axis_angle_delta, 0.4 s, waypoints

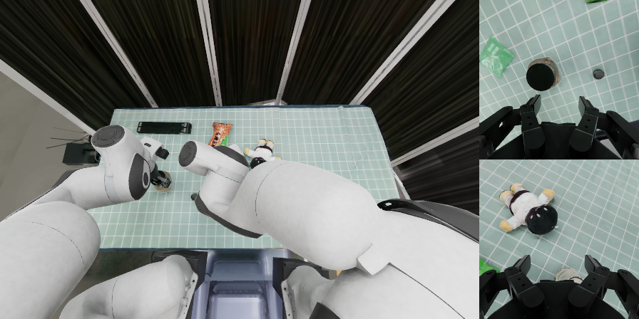R 380 17 130, 14 -43 -89, -85 -51 11, 85. L 323 329 164, -4 4 -100, -33 -94 -2, 60. Camera 142 10 876, 38 3 -93, 7 -100 0

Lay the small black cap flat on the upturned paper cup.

right position: 5.5 -4.8 0.0; rotation: 0.39 0.34 0.86 33.3
left position: -1.5 -8.6 -6.4; rotation: -0.10 0.20 0.97 11.4; gripper: 6.0
